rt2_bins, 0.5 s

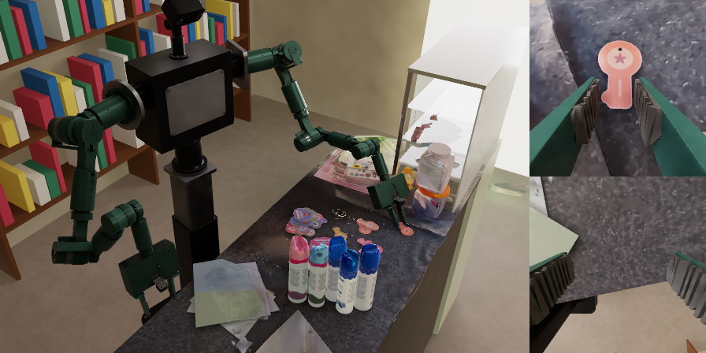R 456 -456 146, 22 -2 -97, 1 -100 2, 80. L 626 470 26, 59 -9 -81, -14 -99 0, 30. Base. Camera 1412 -946 1281, -60 56 -56, 68 73 0

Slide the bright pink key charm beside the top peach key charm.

0 128 128 128 128 128 128 0 128 128 126 128 128 128 113 128 128 128
